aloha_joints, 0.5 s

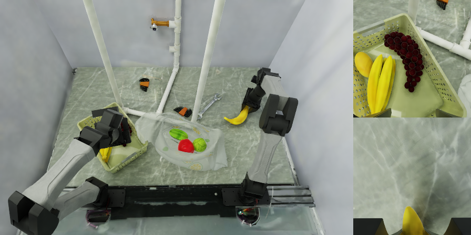R joints -14 131 107 -60 -7 12, 420 -374 24, 13 10 -99, -41 -90 -15, 28. L joints -27 56 47 -49 -17 -32, 208 231 130, 58 2 -81, 16 -98 8, 74. Camera -177 18 953, 52 -3 -86, -2 -100 3
[-0.465, 0.969, 0.821, -0.862, -0.290, -0.565, 0.99, -0.236, 2.288, 1.864, -1.044, -0.127, 0.213, 0.38]

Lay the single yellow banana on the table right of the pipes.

[-0.407, 1.057, 0.753, -0.647, -0.243, -0.496, 0.92, -0.237, 2.292, 1.872, -1.047, -0.128, 0.199, 0.71]
